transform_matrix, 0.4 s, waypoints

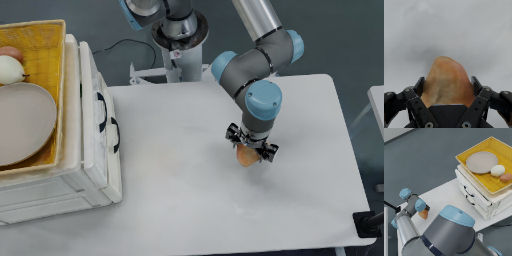R 433 478 96, 0 0 -100, -9 -100 0, 83. Camera 823 537 984, -39 -25 -89, -46 89 -4
matrix: 0.996 -0.090 -0.004 0.433 -0.090 -0.996 -0.005 0.478 -0.004 0.005 -1.000 0.096; gripper: 0.083

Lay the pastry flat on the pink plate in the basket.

matrix: 0.997 -0.081 -0.011 0.511 -0.081 -0.997 0.005 0.360 -0.011 -0.004 -1.000 0.240; gripper: 0.043
